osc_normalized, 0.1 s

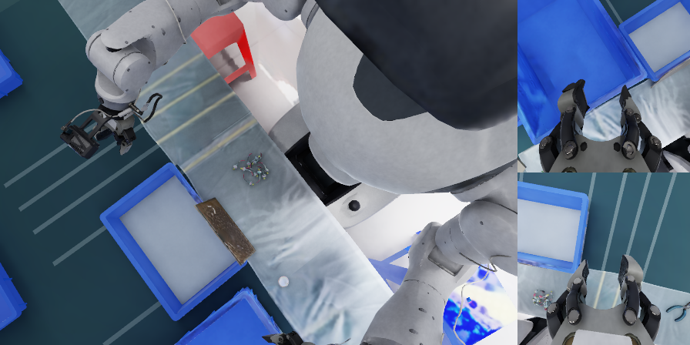R 455 -329 176, 58 14 -81, 23 -97 -1, 55. L 433 271 204, 62 -35 -70, -50 -87 -1, 55. Camera 283 31 915, -9 -12 -99, -80 60 0

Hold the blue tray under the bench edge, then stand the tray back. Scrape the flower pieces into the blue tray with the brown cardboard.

[-0.003, 0.017, -0.009, 0.007, -0.017, -0.017, 0.09, -0.018, -0.068, -0.006, 0.019, 0.033, -0.067, 0.09]
